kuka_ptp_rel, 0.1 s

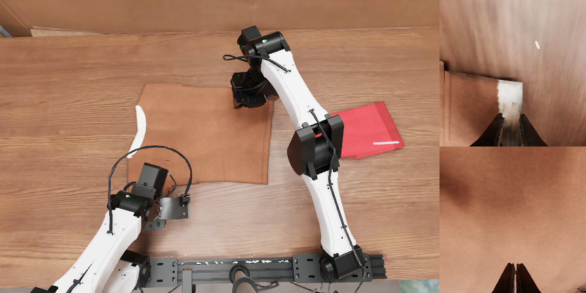R joints 20 150 146 -89 -21 94, 446 -23 82, -12 32 -94, -96 -29 3, 0. L joints -17 64 26 -44 -4 70, 161 211 28, 13 3 -99, -99 -6 -13, 12. Camera 35 36 906, 33 0 -94, -2 -100 0

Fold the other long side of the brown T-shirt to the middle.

L: PTP_REL {A1 -0.03, A2 0.15, A3 -0.19, A4 -0.24, A5 0.22, A6 -0.01}
L: GRIP(0.0)
